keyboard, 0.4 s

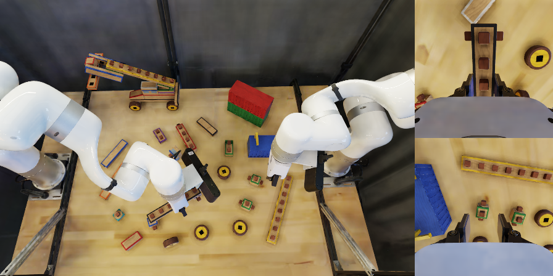R 195 832 285, 0 100 0, -22 0 -98, 40. L -118 894 201, -3 100 -1, 52 1 -85, 31. Camera 988, -2 90 44, 100 2 0

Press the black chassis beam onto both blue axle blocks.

R> x1 L> a6 f29 s14 e9 x11
